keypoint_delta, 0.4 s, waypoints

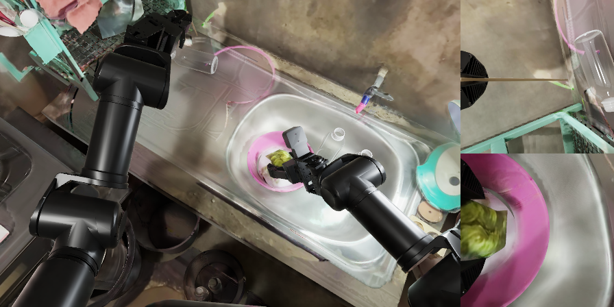R 153 930 419, -29 80 52, 87 0 49, 69. L -116 599 666, 35 39 85, -84 -28 47, 3. Camera 986, 0 90 43, 100 0 0

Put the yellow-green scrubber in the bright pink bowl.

R500518504534499521466499481 L500499501504503496496501500
